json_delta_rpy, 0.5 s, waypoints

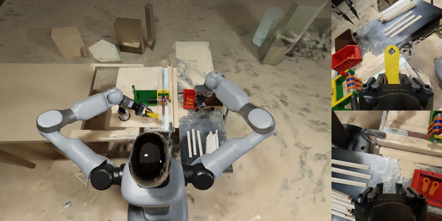R 467 -270 161, -5 21 -98, 98 18 -1, 29. L 443 34 139, 0 -70 -71, -82 41 -40, 34. Camera -161 -40 1215, 51 -2 -86, -2 -100 2

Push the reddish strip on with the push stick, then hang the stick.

{"right": {"position": {"x": 0.0, "y": 0.1, "z": 0.0}, "rotation": {"roll": -0.1, "pitch": 0.0, "yaw": -0.1}, "grip": 0.30}, "left": {"position": {"x": 21.9, "y": 52.9, "z": 22.4}, "rotation": {"roll": -18.7, "pitch": 7.3, "yaw": 36.9}, "grip": 0.00}}
